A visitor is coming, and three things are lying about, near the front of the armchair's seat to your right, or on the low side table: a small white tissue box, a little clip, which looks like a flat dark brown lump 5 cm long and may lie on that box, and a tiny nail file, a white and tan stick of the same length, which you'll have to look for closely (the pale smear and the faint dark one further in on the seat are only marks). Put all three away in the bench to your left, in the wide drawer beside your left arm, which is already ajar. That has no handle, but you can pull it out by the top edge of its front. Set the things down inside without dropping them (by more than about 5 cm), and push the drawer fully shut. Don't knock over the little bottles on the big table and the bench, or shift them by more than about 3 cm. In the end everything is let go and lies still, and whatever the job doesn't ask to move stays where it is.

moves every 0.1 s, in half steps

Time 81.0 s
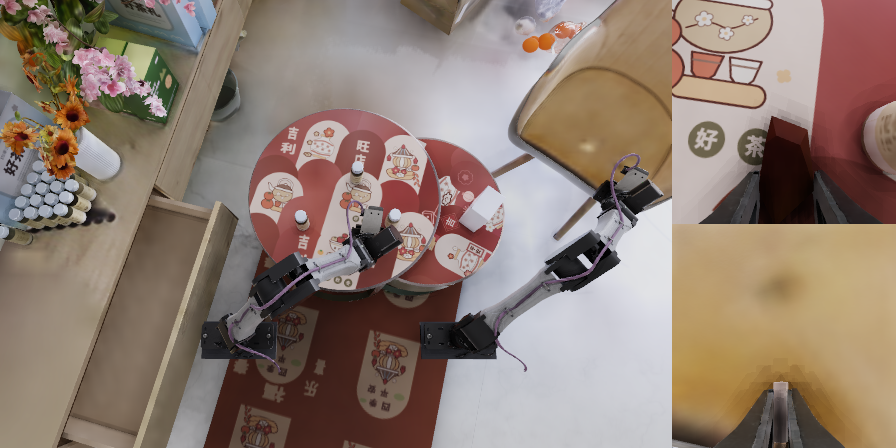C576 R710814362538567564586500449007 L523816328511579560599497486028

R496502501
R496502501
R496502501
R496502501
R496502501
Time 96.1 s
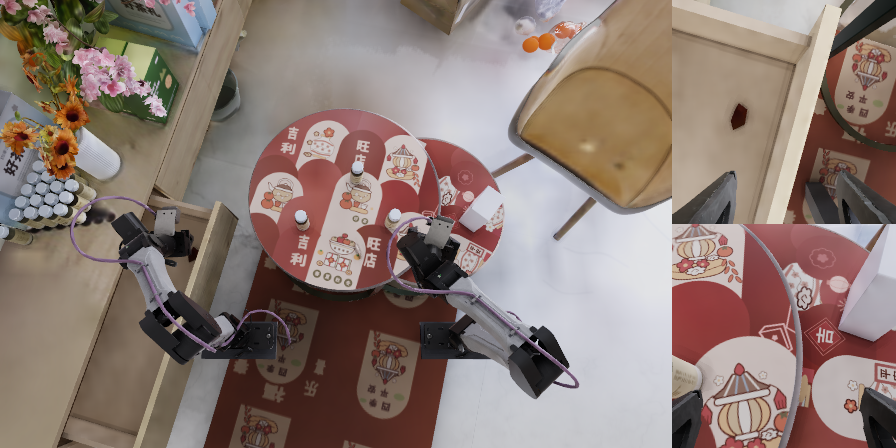C576 R565787318526568569594497467084 L392794314508593536600490502052

R561488513510526497500 L564492493490486501500
R559490514512524498505 L558494492492484503500
R562494521514524498505 L560498492492482503500
R576500523515528496500 L576500492489482505500
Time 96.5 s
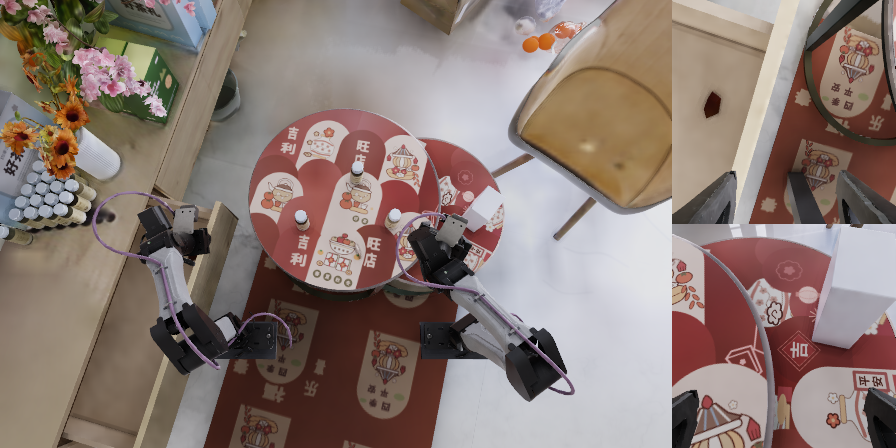C576 R575788320536565567589499454088 L405793313508595531599490506052

R560496518511522495500 L557496494494484503500
R559500526511516493500 L551496493494482503495
R564508531511514493500 L555498494491480505495
R580518535509514491500 L576500494491482505500
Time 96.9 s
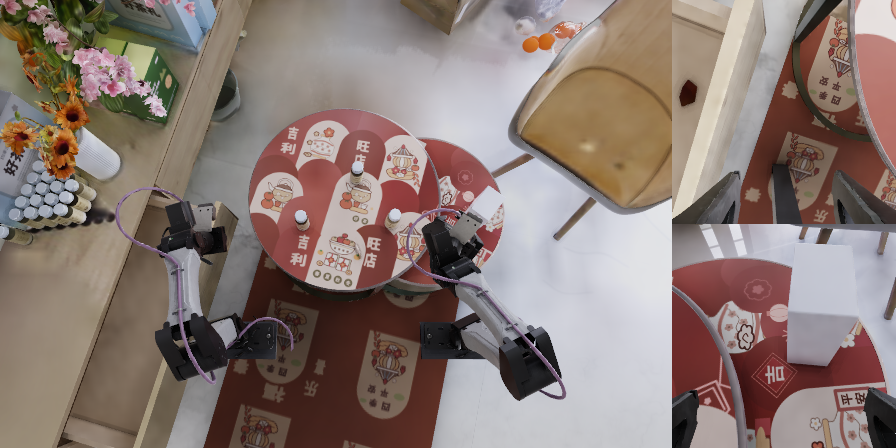C576 R586790323545561565583499444088 L417792313506596527599491510048

R556510530509508493500 L557498494494484503500
R542504534511502495500 L549498493494480503500
R533504537511500495500 L553498493493478505500
R541510538508502497500 L573496498493480505500
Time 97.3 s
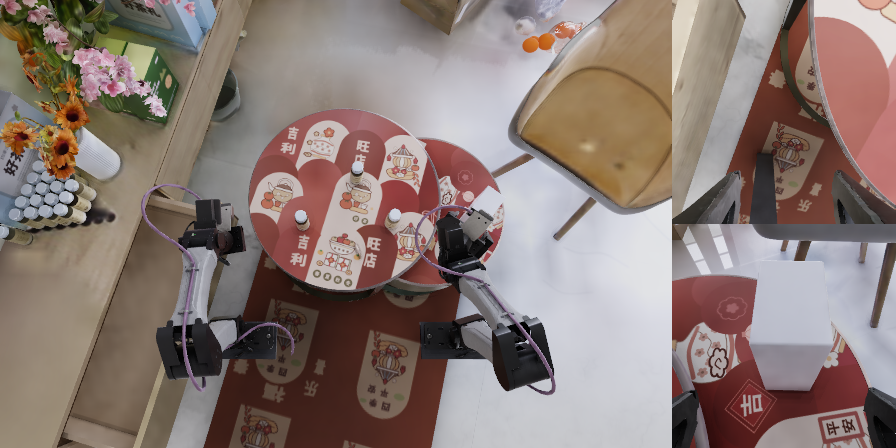C576 R595794327551557564579498438088 L429793312506597522599491514048

R532508531506502497500 L554494502495482505500
R520500527508498499500 L550492505495478505500
R513496524508498499500 L553492509495478505500
R515500520506498499500 L574492508495480505500
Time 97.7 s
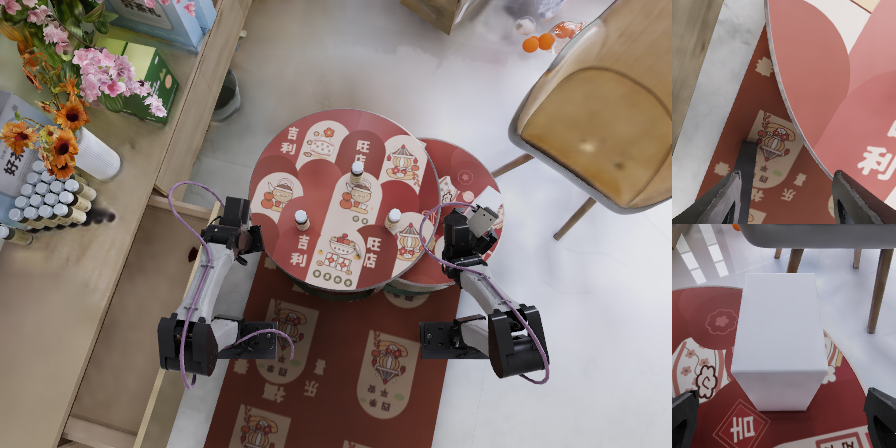C576 R599795330554555564577498436088 L441793311504598517598492519048

R514502514 L553492507497484504500
R507498509 L551492507497480504500
R501496508 L555492508495480505500
R499494508 L576492509495482505500
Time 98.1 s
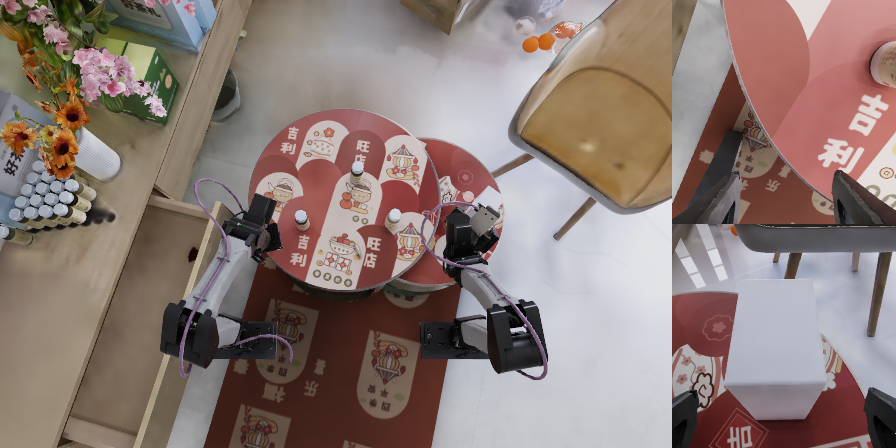C576 R600796331555553565577499436088 L452792311504599513597493524048

R499496504 L558494506497484504500
R499498504 L554494505497482506500
R499498504 L558494504495482505500
R500496502 L576494507493484505500
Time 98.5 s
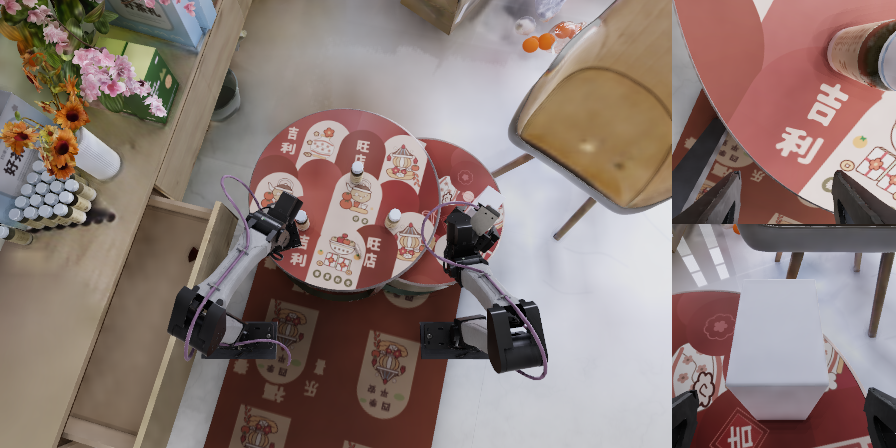C576 R600796331554554565578499437088 L464792311503600509596495529048

R500496502 L558496504495486505500
R500496502 L554496502495484505495
R500496502 L561498500493484505495
R502496502 L576498503493484505500
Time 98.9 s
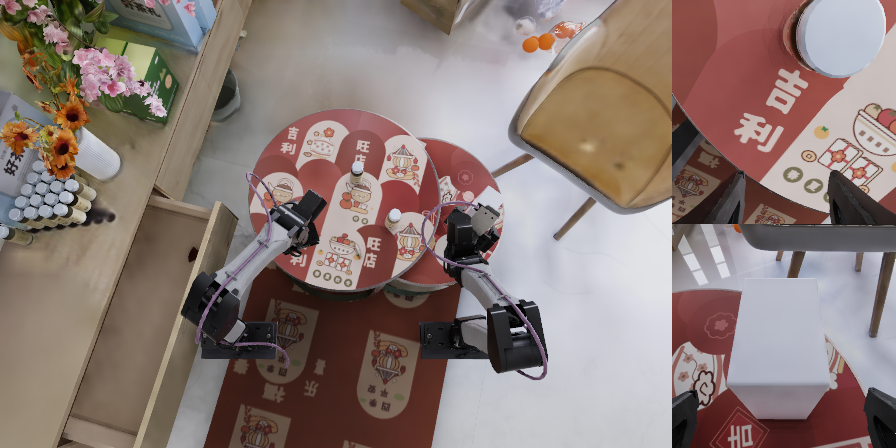C576 R600796331553554565578498437088 L476792312501600505594497534043

R502496502 L561500500495488503500
R500496502 L557504496494486503500
R500496502 L559510494492486503500
R500496502 L577514499490486503500
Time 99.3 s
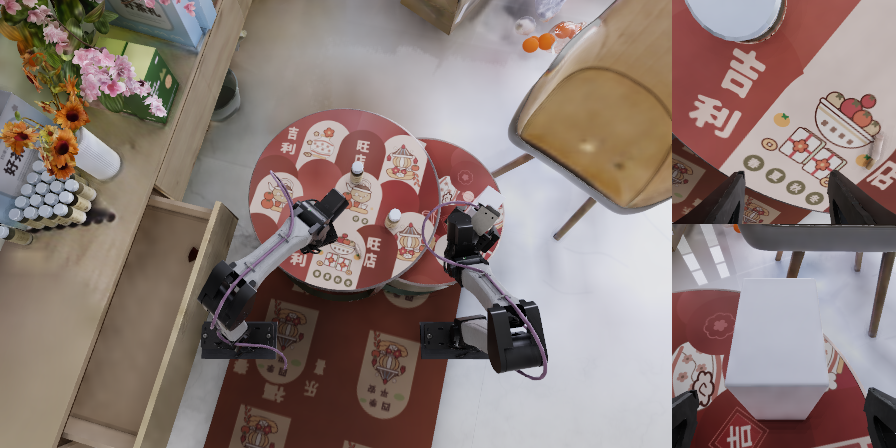C576 R600796331553554565578498437088 L487792312501600502592498539043

R500496502 L561514494492488503500
R500496502 L557522494494490503500
R500496502 L557528494495492505500
L565534497497494504500
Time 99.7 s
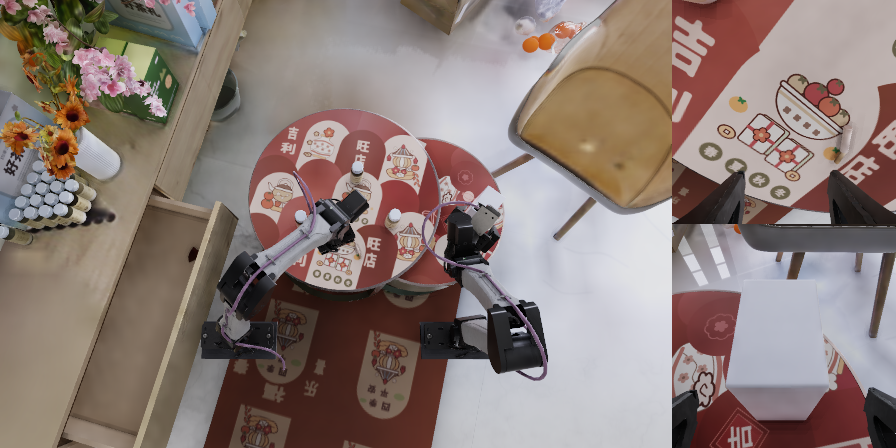C576 R600796331553554565578499437088 L498796312501600499591499542043

L553530497
L543528498
L538524505
L537524507
